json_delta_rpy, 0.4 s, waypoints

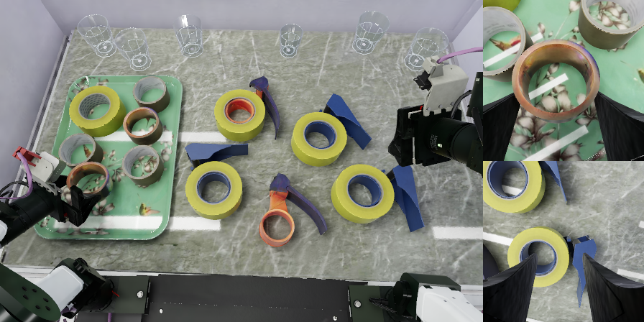R 281 -291 185, 64 18 -75, 27 -96 0, 50. L 215 377 61, 77 -40 -50, -47 -88 -2, 82. Camera -1 2 731, 40 3 -92, 3 -100 -2

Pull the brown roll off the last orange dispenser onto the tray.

{"right": {"position": {"x": 0.0, "y": 0.2, "z": 0.0}, "rotation": {"roll": 0.0, "pitch": 0.0, "yaw": 0.1}}, "left": {"position": {"x": -2.3, "y": -15.9, "z": -9.3}, "rotation": {"roll": -5.1, "pitch": -2.5, "yaw": -0.9}, "grip": 0.76}}
